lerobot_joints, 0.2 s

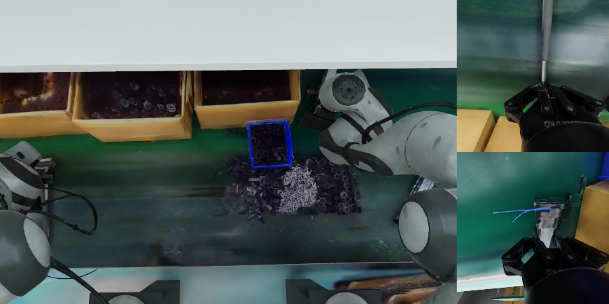R joints -9 34 8 -119 -47 166 63, 640 -283 31, 31 -11 -94, 33 95 0, 33. L joints 1 22 27 -142 -34 160 55, 394 560 18, 4 0 -100, -7 100 0, 11. Camera 241 17 1059, 22 0 -98, -1 -100 0
{"right_j1.pos": -8.9, "right_j2.pos": 33.6, "right_j3.pos": 8.4, "right_j4.pos": -119.1, "right_j5.pos": -47.4, "right_j6.pos": 165.9, "right_j7.pos": 62.6, "right_grip.pos": 37, "left_j1.pos": 1.2, "left_j2.pos": 22.2, "left_j3.pos": 26.9, "left_j4.pos": -142.0, "left_j5.pos": -33.9, "left_j6.pos": 160.3, "left_j7.pos": 55.5, "left_grip.pos": 13}

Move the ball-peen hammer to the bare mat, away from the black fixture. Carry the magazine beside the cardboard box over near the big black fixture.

{"right_j1.pos": -11.4, "right_j2.pos": 29.2, "right_j3.pos": 10.4, "right_j4.pos": -122.7, "right_j5.pos": -45.4, "right_j6.pos": 165.2, "right_j7.pos": 59.9, "right_grip.pos": 0, "left_j1.pos": -3.9, "left_j2.pos": 16.5, "left_j3.pos": 32.3, "left_j4.pos": -145.6, "left_j5.pos": -27.6, "left_j6.pos": 158.8, "left_j7.pos": 50.2, "left_grip.pos": 0}
